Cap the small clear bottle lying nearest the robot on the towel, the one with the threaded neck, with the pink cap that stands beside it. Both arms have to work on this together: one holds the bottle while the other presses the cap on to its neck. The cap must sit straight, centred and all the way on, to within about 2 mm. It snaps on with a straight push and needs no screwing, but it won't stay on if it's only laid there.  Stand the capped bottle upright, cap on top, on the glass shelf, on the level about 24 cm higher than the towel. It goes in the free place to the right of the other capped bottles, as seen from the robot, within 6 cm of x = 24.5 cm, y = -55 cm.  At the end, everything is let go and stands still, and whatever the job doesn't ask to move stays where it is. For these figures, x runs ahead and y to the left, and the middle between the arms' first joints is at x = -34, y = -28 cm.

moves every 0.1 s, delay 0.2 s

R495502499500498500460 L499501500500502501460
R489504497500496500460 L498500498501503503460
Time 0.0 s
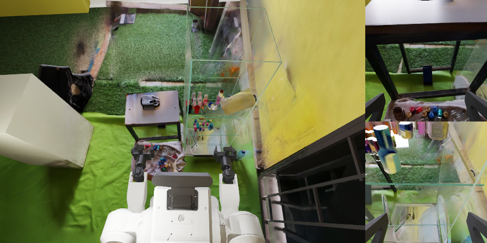C565 R558814350502537593600499498089e550803191 L435812353502536593600500498089e437803194

R477509494499491499460 L496502497502507507461
R467512491498487498480 L495504496503510509482
R478510492498491499500 L495505495501507507500
R480510492498492499500 L494505495501507507500
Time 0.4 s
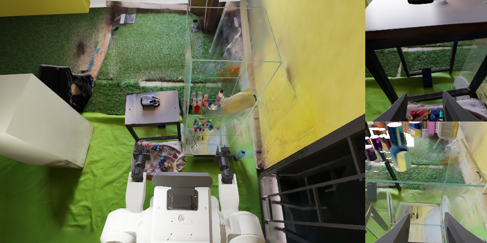C565 R552815350495538593600499506036e553803191 L435811353507533594600504491037e432802194

R473512492499489499500 L494504496502509508500
R467513491499487499500 L494504496503510509500
R470514490498487498500 L491506495502509510500
R469513490498487498500 L493505495502510510500
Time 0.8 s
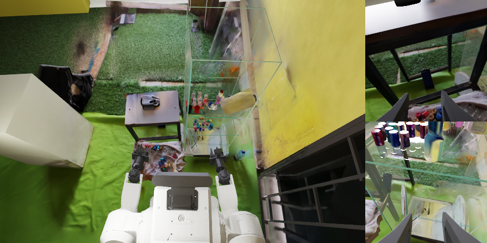C565 R543819348484539591598498518034e558802190 L435813352514531594597512481036e422800192

R470512491498488498500 L494504495502510509500
R469512492499487498500 L492505495503510510500
R468511493499486498500 L493505495503511511500
R471511494499488499500 L494505495502510509500
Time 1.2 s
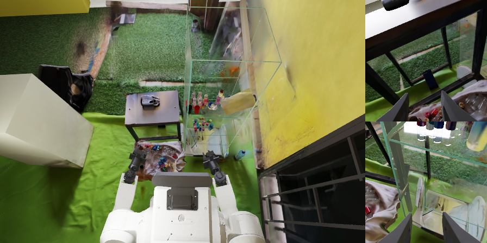C565 R531825344469543585594497535034e565801190 L432815351523530593592525469036e410797192

R471511493499488499500 L493504496502509509500
R468512492499486498500 L493504496503510510500
R469510492499487498500 L495505495502510509500
R472510495499489498500 L493505495502510509500
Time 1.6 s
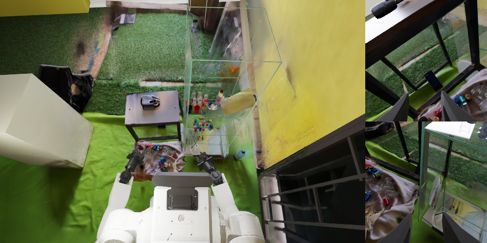C565 R517831341454546576584496553034e571802195 L430817349534529590581540457036e398792193

R469512495499488499500 L493504496503510510500
R468512494499487499500 L493505496503510510500
R469512496499488499500 L494505496502510509500
R468512497499489499500 L494504496502510509500
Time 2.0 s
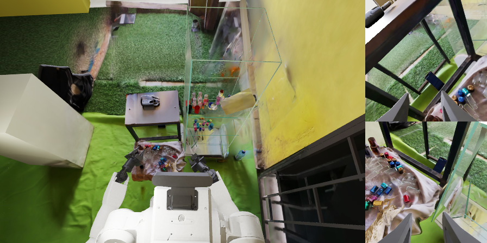C565 R504836338443549566574496567034e575803201 L428819348543529586568551448036e389788195

R466513497499489499500 L494504496503510509500
R465513496499488499500 L493504496503510509500
R466513497499488499500 L494505495502510510500
R466512498500489499500 L494505495502510510500
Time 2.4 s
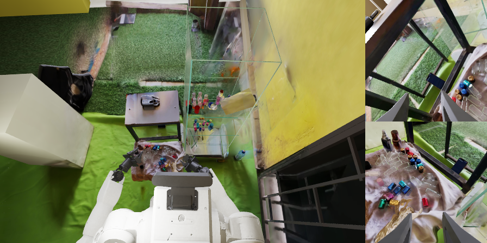C565 R491842336434552554562497579034e576806209 L426821346551531580554561442036e381784197

R479506500500493499500 L496502497502506506500
R478507499500493500500 L495502498502506506500
R471510497499490500500 L496503497502508507500
R463514495499488499500 L495505496502510509500
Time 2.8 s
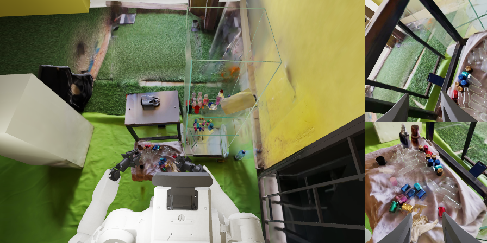C565 R481847335429554545552497586034e575808217 L425823345556535575541568439036e375780200

R476505499500493500500 L496502497502506506500
R478505500500493500500 L496502497502506506500
R471510497499491500500 L497503496502508507500
R464515495499489499500 L495505496502510509500
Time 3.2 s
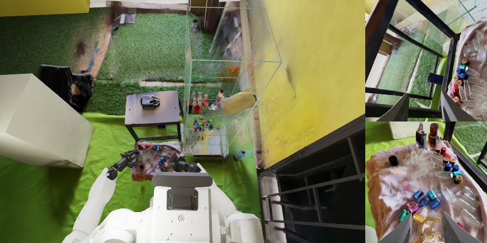C565 R470851334424555534540498592034e571810226 L423824344561538570527573437036e370777203

R476505500500493500500 L496502498502506506500
R476505500500494501500 L496503498502507506500
R476512499500493500500 L497503497502509507500
R475516497499493499500 L496504497502509508500
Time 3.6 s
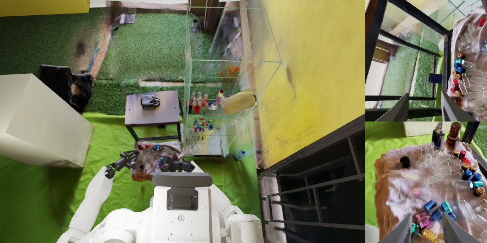C565 R460856332422557525530499596034e568811232 L421826343563541565514577438036e366774205

R481507498500495500500 L497500499502506506500
R483504499500497501500 L498500499502505504500
R487507499 L498501498502505504500
R489510499 L497501499501504504500
